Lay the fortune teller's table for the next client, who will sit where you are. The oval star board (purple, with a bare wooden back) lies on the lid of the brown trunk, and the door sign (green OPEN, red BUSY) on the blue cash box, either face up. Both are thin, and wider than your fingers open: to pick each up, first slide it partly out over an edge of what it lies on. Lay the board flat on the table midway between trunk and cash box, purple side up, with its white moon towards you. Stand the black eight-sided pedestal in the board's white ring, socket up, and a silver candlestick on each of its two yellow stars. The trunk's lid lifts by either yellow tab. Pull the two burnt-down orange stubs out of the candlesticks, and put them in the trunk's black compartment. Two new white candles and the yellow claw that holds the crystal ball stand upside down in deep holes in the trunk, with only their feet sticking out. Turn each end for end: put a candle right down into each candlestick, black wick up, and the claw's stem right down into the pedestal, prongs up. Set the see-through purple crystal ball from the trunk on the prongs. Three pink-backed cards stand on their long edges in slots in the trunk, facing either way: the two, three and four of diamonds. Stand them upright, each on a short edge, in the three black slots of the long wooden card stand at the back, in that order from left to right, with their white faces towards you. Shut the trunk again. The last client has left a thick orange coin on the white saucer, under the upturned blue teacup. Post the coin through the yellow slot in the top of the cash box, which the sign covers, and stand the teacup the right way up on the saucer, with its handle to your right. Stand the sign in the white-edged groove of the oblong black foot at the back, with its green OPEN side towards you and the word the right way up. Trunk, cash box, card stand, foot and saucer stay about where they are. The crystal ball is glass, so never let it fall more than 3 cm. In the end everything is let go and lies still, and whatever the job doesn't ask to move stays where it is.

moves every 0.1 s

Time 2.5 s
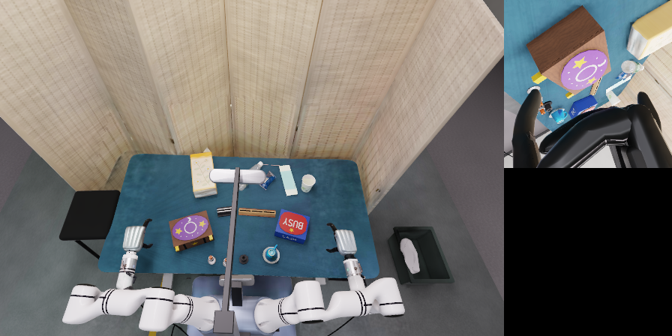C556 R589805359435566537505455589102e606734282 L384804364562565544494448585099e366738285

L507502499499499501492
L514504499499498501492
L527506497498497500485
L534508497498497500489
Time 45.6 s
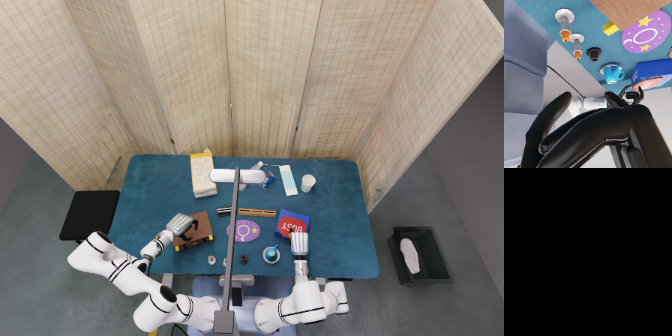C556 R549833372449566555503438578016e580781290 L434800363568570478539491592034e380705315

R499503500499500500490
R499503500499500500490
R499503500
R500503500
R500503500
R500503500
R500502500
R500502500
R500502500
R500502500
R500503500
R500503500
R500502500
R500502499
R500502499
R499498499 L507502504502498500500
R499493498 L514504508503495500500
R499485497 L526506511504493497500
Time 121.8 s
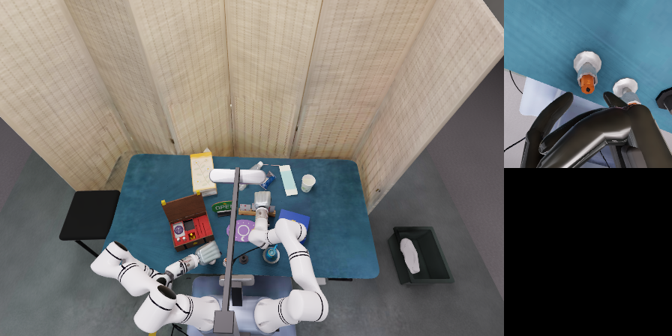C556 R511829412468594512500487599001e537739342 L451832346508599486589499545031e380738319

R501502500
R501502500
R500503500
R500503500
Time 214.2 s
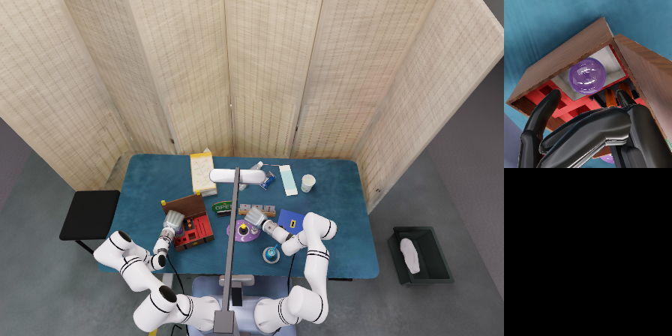C556 R505828385489598487422500563013e560727340 L407829382524597496524498597057e384730325

R500507501
R500507501
R501506500
R500503500
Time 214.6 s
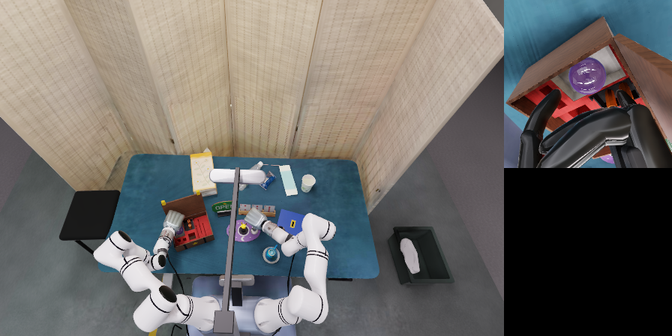C556 R505831385489598487422500563013e560729340 L407829382524597496524498597057e384730325

hold
hold
hold
R500500500500500501535
R500500500500500500535
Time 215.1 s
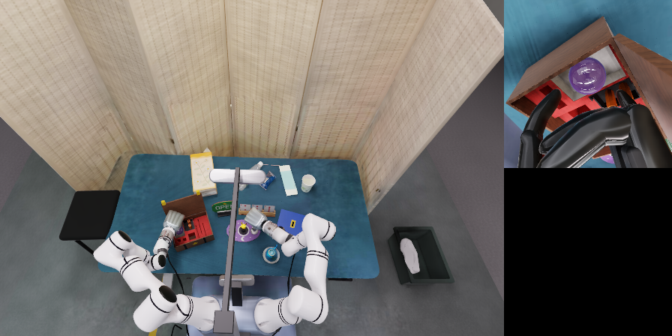C556 R505831385488598487422499563024e560730340 L407829382524597496524498597057e384730325

R501500500500500500522
R500500500500500500506
hold
hold
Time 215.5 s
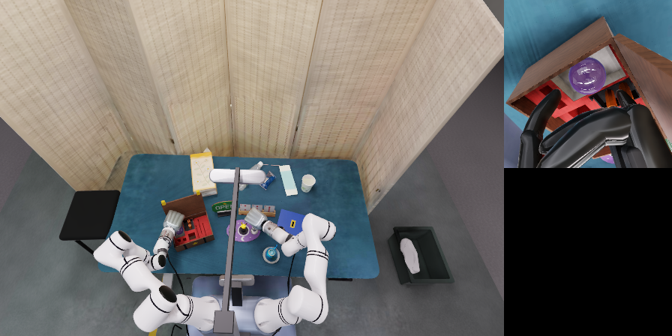C556 R505831385488598487422499563036e560729340 L407829382524597496524498597057e384730325

hold
R501495501 L500502501
R501490501 L500505501
R501483502 L500508500
R500482502 L501509499
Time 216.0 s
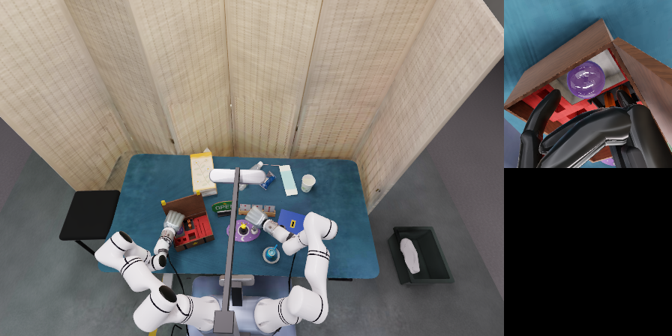C556 R506827385489598487422500563036e561726340 L407831382524597497523498597057e385732325

R500483503 L501508499
R500487502 L500507500499500501500
R500490501 L500507500
R499492500 L500508500
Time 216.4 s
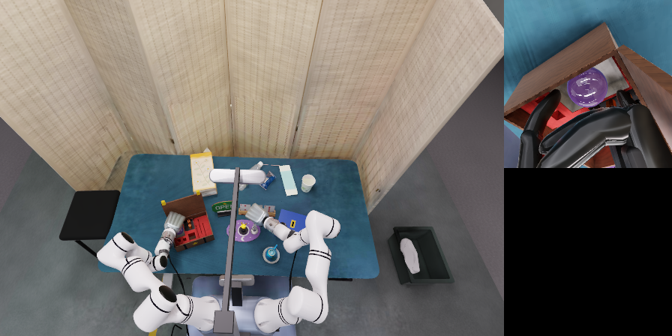C556 R506822386489599487422499563036e561721339 L407834382523597496523499597057e385734326

R499493500 L502508500
R499493500 L501507500
R499495501 L500507499
R499498500 L500506499
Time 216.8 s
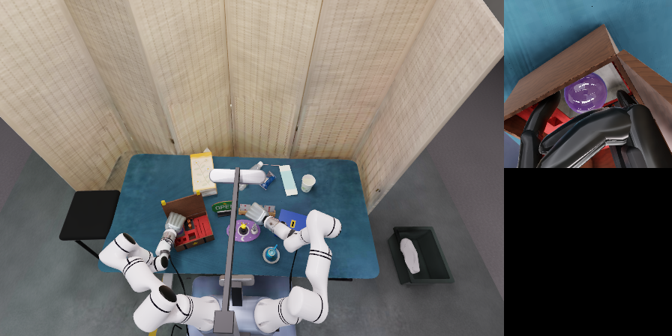C556 R506820386489599487422499563036e562719339 L407836382523597496523498597057e386736326

L501505499500501500470
L501504498499501499470
L501503498499500499486
L501501499499500500491
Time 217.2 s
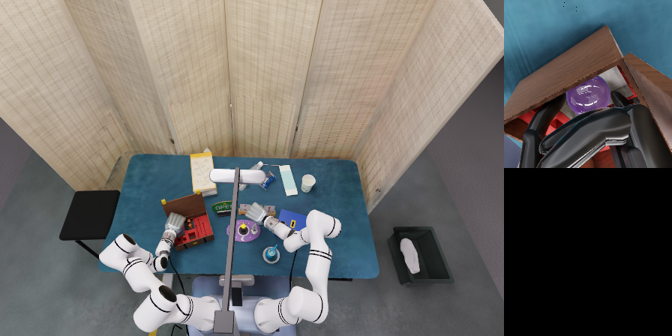C556 R506820386489598487422499563036e562719339 L407837382523597497524498597045e385737325

L501501499499500500491
L501501499499500500491
L501501499
L501501499
L501501499
L501501499
L501501499
L501501499
L501501499
L501501499
L501501499
L501501499
L501501499
L501501499
L501501499
R503498498499501503500 L501498499
R506496496498501506500 L501494499
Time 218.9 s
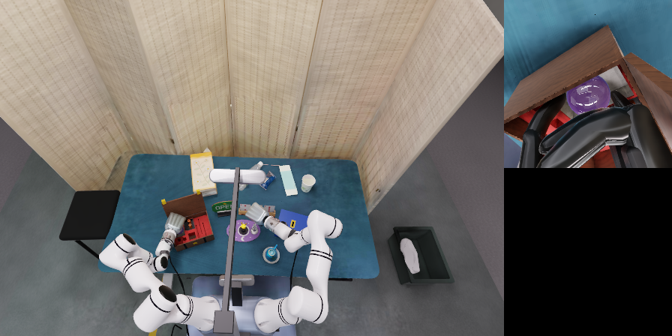C556 R506819385485598485423498563036e564719338 L407837382523597496523499597045e385736325

R514492491497503510500 L501485499
R519488488497504513500 L501477501
R524485486495505515500 L504470503501501500490
R525484484494505516500 L508467503500503500490
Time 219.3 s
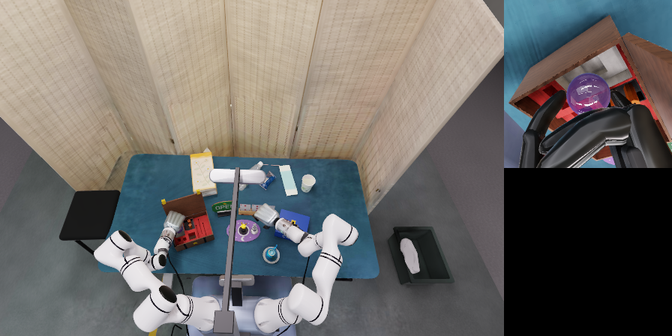C556 R513814380465591479429488569036e576719332 L408828381523597494524500597045e385728326

R525484485494506513500 L520471504498506500490
R524486484494506511500 L528476505497508500490
R519489488495505508500 L528483504498507499490
R518491489495506506500 L528488503498507499490
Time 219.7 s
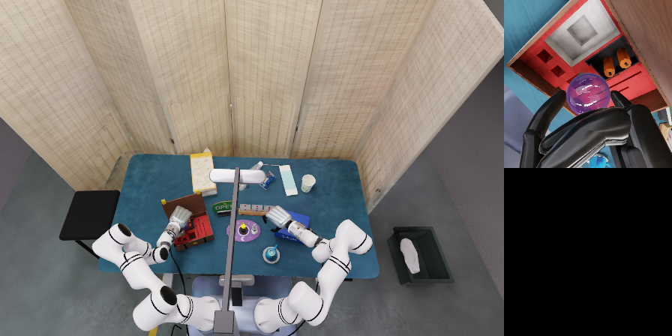C556 R521809374449582475437484576036e584716325 L418821382523597488533504594045e388718328

R517489488494507506500 L532490502497508499490
R520489487493507506500 L538489503497510499490
R520490488493508505500 L538490504498509499490
R518490489494508504500 L538491504499509499490
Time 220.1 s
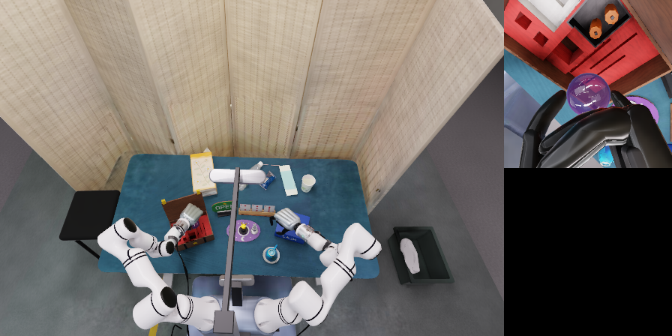C556 R528804369440575473446487583036e588711320 L432818383523596481544507589045e393714331

R517490489493508504500 L539492503499509499490
R514492492495506502500 L539494502499508499490
R511496494497504500500 L539494503500508499490
R508497495497504501500 L539494503500508499490
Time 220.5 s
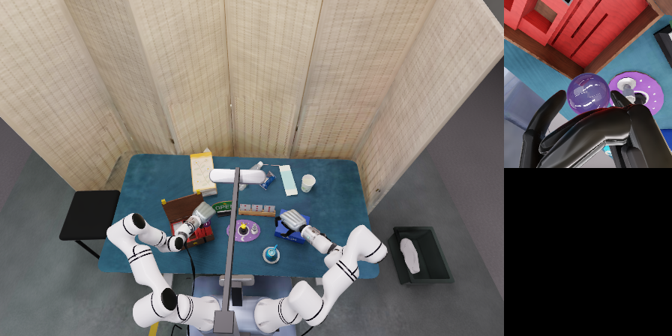C556 R533801367435571473453491588036e589706316 L446816383521595477554508584045e400713335

R506499497498503500500 L539496503501508499490
R503501499 L539497503502507499490
L539498502502507499490
L540498502503507499490
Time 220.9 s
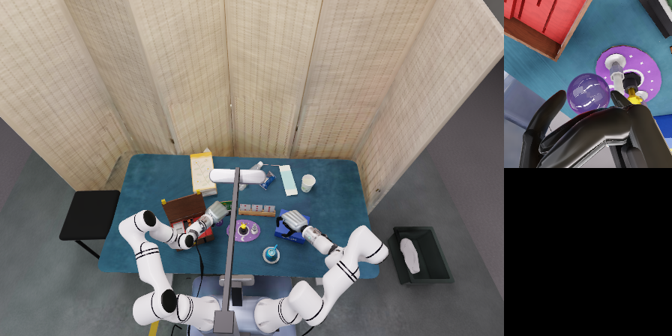C556 R533800366434570473455492589036e589705315 L461815384520595476562506578045e408714338

L539499502503507499490
L540499502503506499490
L539500503504505500490
L538501502504505500490
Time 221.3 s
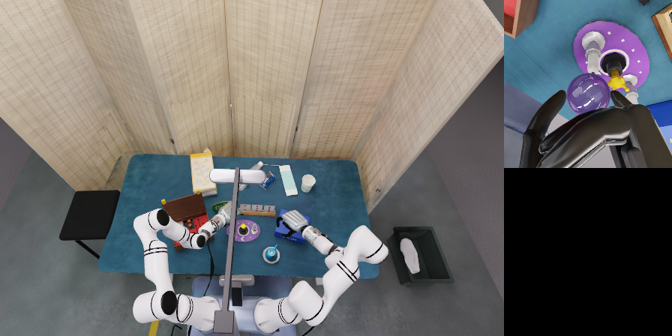C556 R534801366434571473455492589036e589705315 L476816385518596479568503573045e417717342

L533502501504505499490
L524501502503504499490
L519503502503502500490
L516504502503502500490
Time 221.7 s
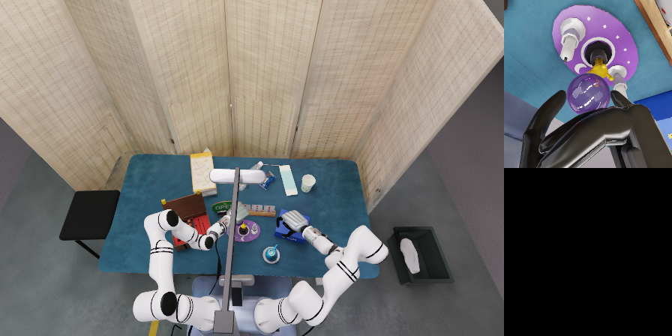C556 R534801366434571473455492589036e589705315 L485818386517597482571500570045e424721343

L515504500
L511503501502501500490
L510501501
L509502501502501500490
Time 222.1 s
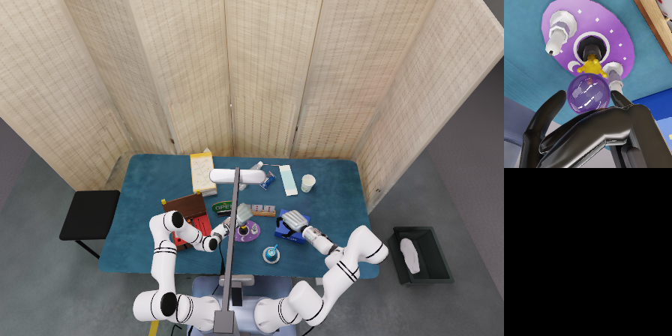C556 R534801366434571473455492589036e589705315 L489820385517597483572500569045e427724343

L506500502
L504501501
L504503502
L504505501
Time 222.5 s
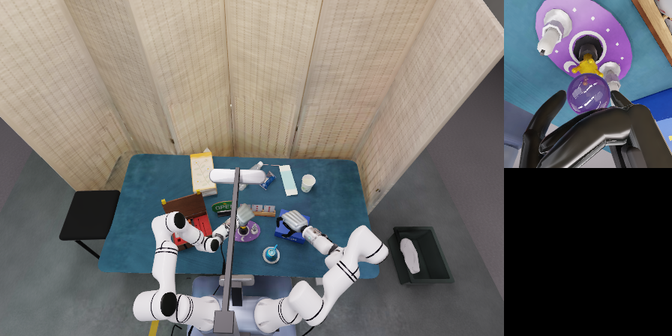C556 R534801366434571473455492589036e589705315 L490821386517597483573499569045e429726343

L502502501
hold
L500499502
L500499502
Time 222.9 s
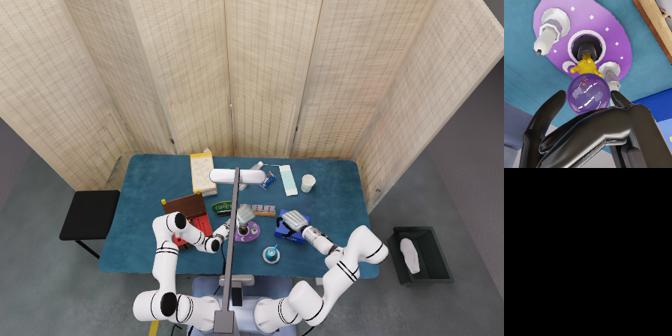C556 R534801366434571473455492589036e589705315 L491822386517597484573499568045e429726344

L500498502
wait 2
L500501500
L499502500
L499503500
L499504501
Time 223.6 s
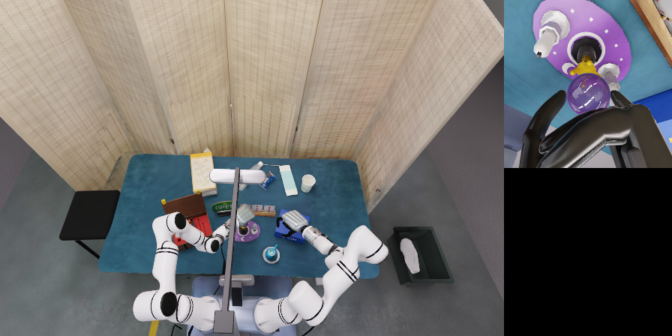C556 R534801366434571473455492589036e589705315 L490822386517597484573498568045e429727344

L500505500
L500506499
L500506499
L500506501
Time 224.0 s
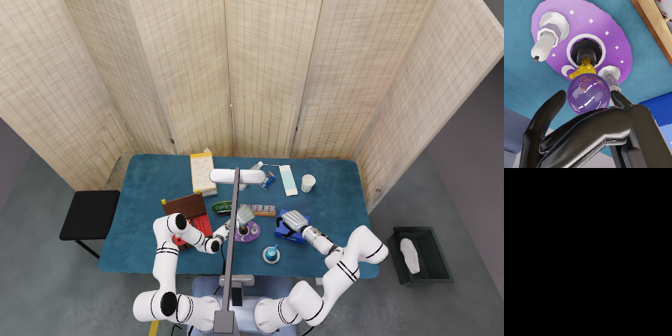C556 R534801366434571473455492589036e589705315 L490824386517597484573498568045e429729343

L500504501
L500502499
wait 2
L499501499
L498502499
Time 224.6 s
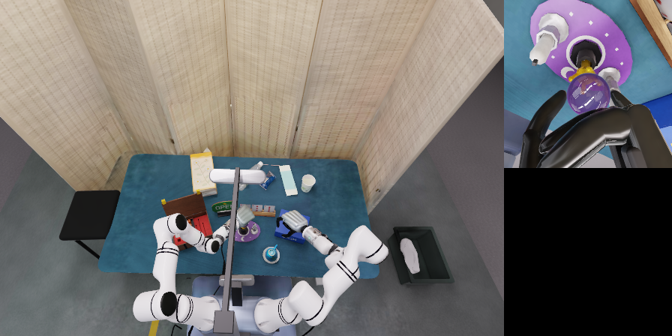C556 R534801366434571473455492589036e589705315 L490825386517597484573498568045e429729343

L498502499
L498501498
L499501499
hold
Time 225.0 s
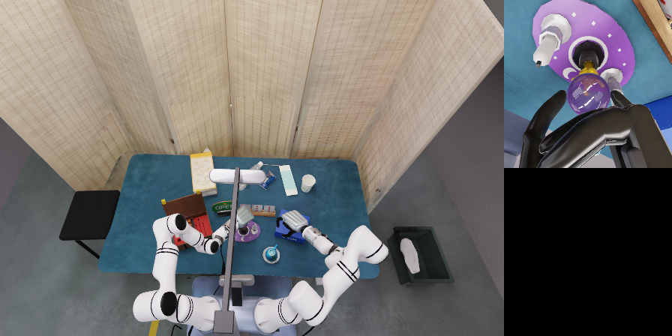C556 R534801366434571473455492589036e589705315 L490825386517597484573498568045e428730343

hold
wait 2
L500500500500500500524
L500500500500500500524
L500500500500500500513
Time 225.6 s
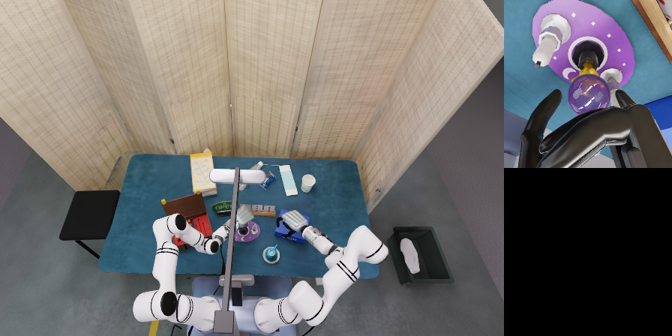C556 R534801366434571473455492589036e589706315 L490826386517597484573498568056e428730343

L500500500500500500505
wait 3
R498506496500498499510 L500495499
R496513492499497498510 L500489499
R493522487498495496523 L499481501500500500495
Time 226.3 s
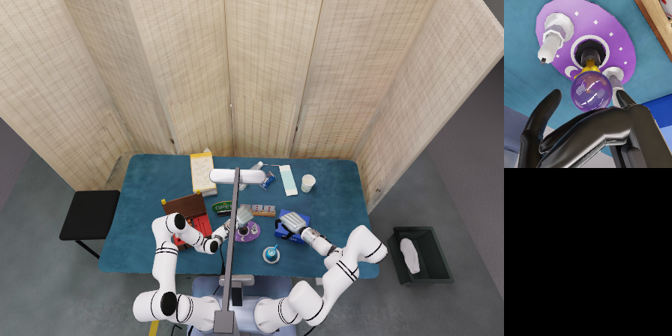C556 R532804364437572471452494587047e589708317 L489823386517597484573499569056e428727343

R491528484498493494520 L500475502500500500495
R491526484498494495512 L499477502
R491526485498494496516 L496479503501497499500
R491528484498494496514 L491480505501493498500
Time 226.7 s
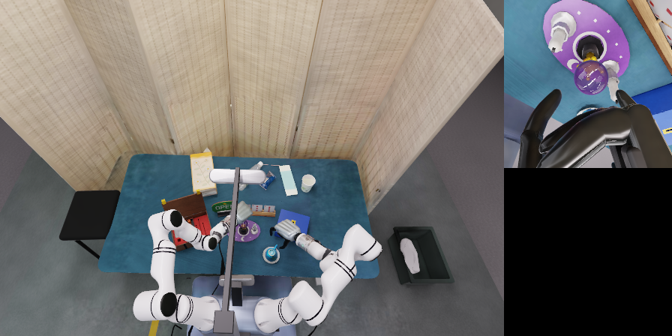C556 R529815358446576464444499583067e588715320 L487815387518597484570498571056e426720343

R490529483498493495509 L490479506502493498500
R491530485498494496505 L484478510502489497494
R493531487498495497505 L478477513502485496494
R496521491498497498500 L483484511501489497500
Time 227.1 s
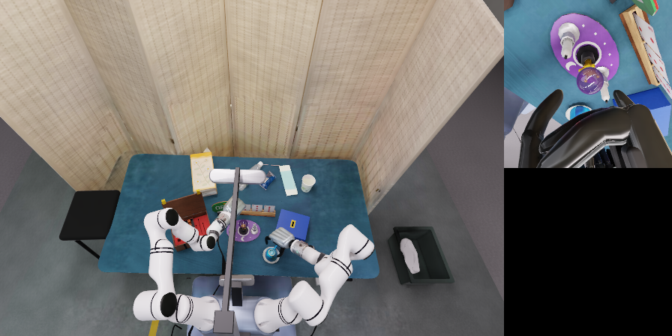C556 R526827352454578458437505578070e587723324 L480807391524597490557494582052e424715342

R498513496 L484485510500489497500
R500510500 L478482512500486496500
R500507500 L484485510501489497500
R500502500 L484486510500489496493
